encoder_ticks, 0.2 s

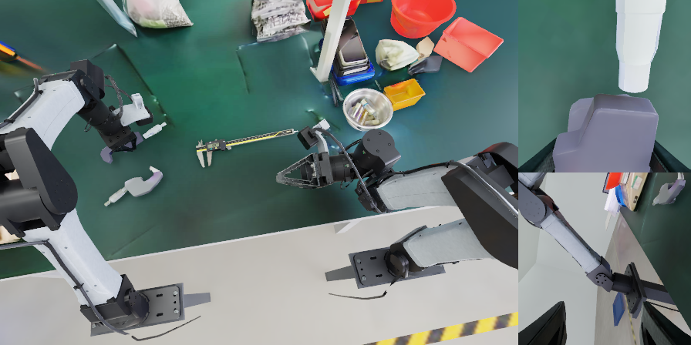R joints 21 89 15 73 -69 74, 204 -65 161, 1 100 0, 28 0 -96, 50. L joints 2 124 98 -60 1 64, 431 325 39, 7 -1 -100, -88 -47 -6, 49. Camera -4 5 700, 39 -4 -92, -16 -99 -3
2283,3055,2224,2881,1266,2887,50,2075,3458,3166,1363,2056,2779,49

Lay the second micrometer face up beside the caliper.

2283,3055,2224,2881,1266,2887,50,2057,3252,2954,1518,2162,2927,7
